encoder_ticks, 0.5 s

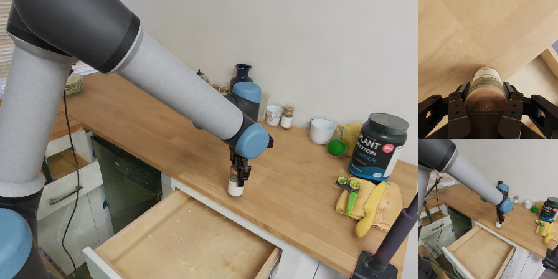R joints -204 -64 104 -131 -90 17, 589 -110 87, -1 0 -100, -65 -76 0, 47. Camera -13 -442 630, 69 51 -51, 61 -79 3
-268,1324,3237,563,1024,2243,47

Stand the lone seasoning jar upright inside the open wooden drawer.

-352,1159,3507,454,1024,2159,6
